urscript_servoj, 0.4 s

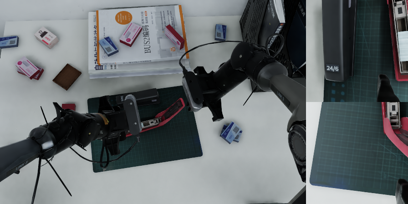R joints 13 105 -64 32 59 -111, 298 -126 86, -11 45 -89, 97 24 0, 7. L joints -39 94 -44 -15 16 56, 259 59 68, 34 -33 -88, -94 -17 -30, 34. Camera -3 -10 854, 38 -2 -93, -3 -100 0
servoj([0.2332, 1.8373, -1.1220, 0.5589, 1.0258, -1.9338]) # right
rq_move(237) # right
servoj([-0.6846, 1.6391, -0.7658, -0.2559, 0.2872, 0.9765]) # left
rq_move(170) # left

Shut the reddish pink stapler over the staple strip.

servoj([-0.6463, 1.5263, -0.4994, 0.4012, -0.1728, 0.4653]) # left
rq_move(134) # left
